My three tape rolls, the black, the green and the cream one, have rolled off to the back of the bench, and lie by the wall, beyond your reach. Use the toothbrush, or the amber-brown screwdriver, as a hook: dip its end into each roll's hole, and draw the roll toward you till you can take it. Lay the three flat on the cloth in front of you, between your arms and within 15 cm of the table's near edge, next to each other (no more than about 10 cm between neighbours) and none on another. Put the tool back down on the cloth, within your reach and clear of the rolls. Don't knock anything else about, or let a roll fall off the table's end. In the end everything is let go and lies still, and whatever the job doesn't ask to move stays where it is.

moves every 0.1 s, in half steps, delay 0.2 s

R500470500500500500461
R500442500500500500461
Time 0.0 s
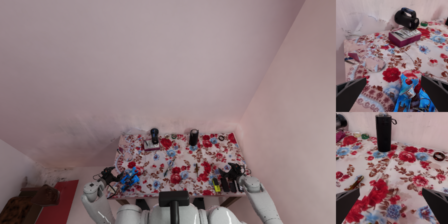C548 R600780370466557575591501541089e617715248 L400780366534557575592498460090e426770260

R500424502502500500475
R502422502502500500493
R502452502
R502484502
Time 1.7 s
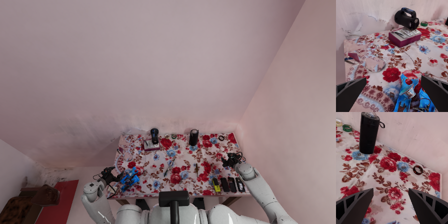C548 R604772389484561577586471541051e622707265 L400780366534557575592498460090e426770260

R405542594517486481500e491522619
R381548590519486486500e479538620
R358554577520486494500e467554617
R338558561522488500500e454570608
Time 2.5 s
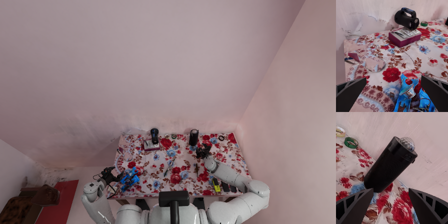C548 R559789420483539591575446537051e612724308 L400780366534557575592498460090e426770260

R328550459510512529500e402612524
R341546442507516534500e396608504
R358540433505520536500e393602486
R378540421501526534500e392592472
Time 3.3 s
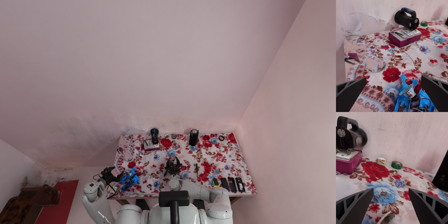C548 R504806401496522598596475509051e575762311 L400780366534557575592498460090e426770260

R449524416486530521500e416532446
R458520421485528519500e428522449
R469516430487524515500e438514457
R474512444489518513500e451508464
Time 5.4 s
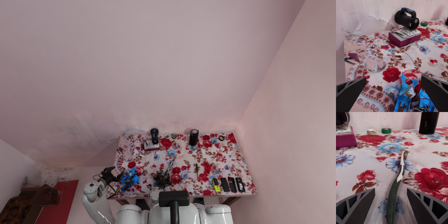C548 R487822374526540588596500472039e542774291 L400780366534557575592498460090e426770260

R500502500500500500486
R500500500500498500487
R500500498500498500487
R500458506498500502490
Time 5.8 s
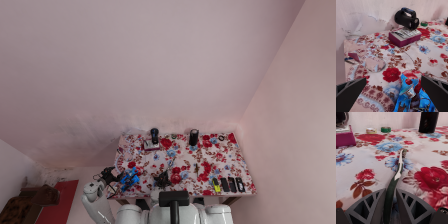C548 R487822375526541588596500472015e542774291 L400780366534557575592498460090e426770260

R501414514497502508490
R499400544494508525490e497502488
R501410564491510535490e479500488
R503416568489514539490
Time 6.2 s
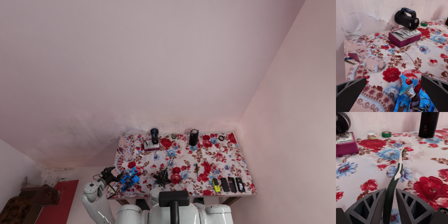C548 R487812377524544586596504471014e543774291 L400780366534557575592498460090e426770260

R503414570489514539490
R502414572489512537490
R502414572489512537490e448480530
R502424572491514537490e444476530
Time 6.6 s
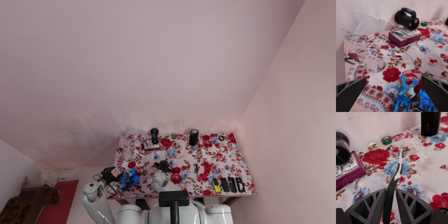C548 R487798388519556580590522463014e539773292 L400780366534557575592498460090e426770260

R499434570489514539490
R501448568489512537490
R501456566489512535490
R501474542494506521490
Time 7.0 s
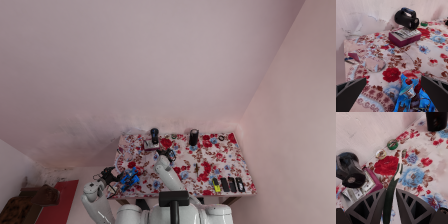C548 R487782405508568573576543451014e528767301 L400780366534557575592498460090e426770260

R502480546494508523490
R499484558489510533490e502468554
R503484570489512537490e511464565
R512492573489512533490
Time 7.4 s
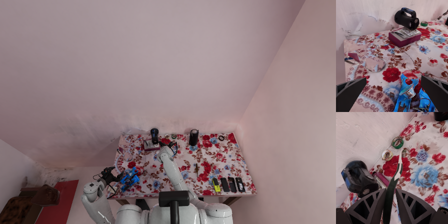C548 R486777415497574567563554444014e524762309 L400780366534557575592498460090e426770260

R510506571487512533490
R503508568489512535490
R503508540492508521490e525478536
R504506532493508517490e531480534
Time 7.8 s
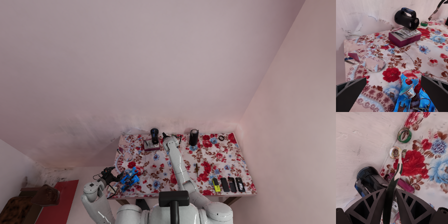C548 R487776429482577562542562434014e525754320 L400780366534557575592498460090e426770260

R509508539495506516490
R509508539493506517490
R506506530495506512490
R504502524497506512490
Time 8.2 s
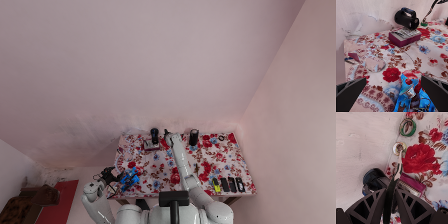C548 R486778437474577558530564429014e529749327 L400780366534557575592498460090e426770260

R504502520497504510490e520484521
R506502520497504508490e524484520
R511502517498502504490
R507502513498502504490
